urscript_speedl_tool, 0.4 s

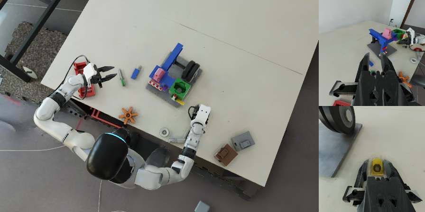R 212 1377 316, 29 50 82, 94 1 -34, 43. L -197 1180 432, 90 21 39, 40 0 -92, 29. Camera 1398, 0 97 23, 100 0 0

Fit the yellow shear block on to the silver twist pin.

speedl(in_tool([0.000, 0.001, 0.005, 0.00, 0.00, 0.00]), a=5) # right
rq_move(121) # right
speedl(in_tool([0.000, 0.000, 0.000, 0.00, 0.00, 0.00]), a=5) # left
rq_move(165) # left
